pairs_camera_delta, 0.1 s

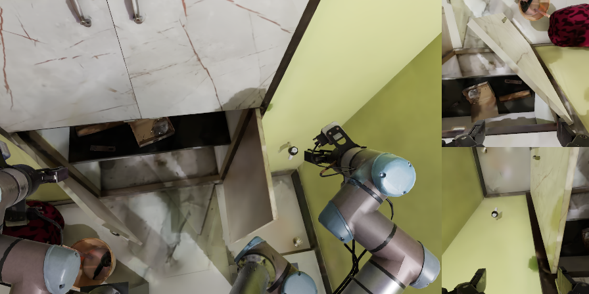R 291 12 877, -9 -14 99, -100 4 -9, 87. L -461 64 804, -17 -9 98, -99 6 -16, 87. Camera 1999, 10 -36 -93

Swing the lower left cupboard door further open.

L: position x=+4 y=+7 z=+8 rotation rx=-0.7 ry=+0.2 rz=-2.3
